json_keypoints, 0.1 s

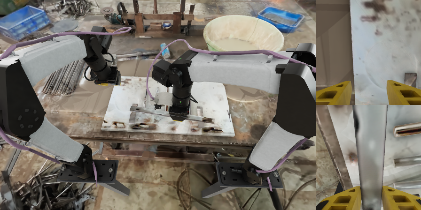R 194 -45 89, 0 0 -100, 99 -17 0, 22. L 321 234 127, 26 -1 -96, -3 -100 0, 37. Camera -124 8 607, 57 4 -82, 3 -100 -3
{"right": {"points": [193.9, -45.1, 209.2, 172.9, -41.8, 89.2, 214.3, -48.9, 89.1]}, "left": {"points": [289.9, 234.5, 242.3, 320.5, 205.2, 126.5, 322.3, 262.5, 126.6]}}

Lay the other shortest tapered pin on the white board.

{"right": {"points": [191.2, -33.1, 218.0, 182.1, -31.4, 98.0, 202.0, -33.2, 98.1]}, "left": {"points": [288.5, 241.3, 245.8, 318.0, 211.7, 129.8, 320.3, 268.7, 129.8]}}
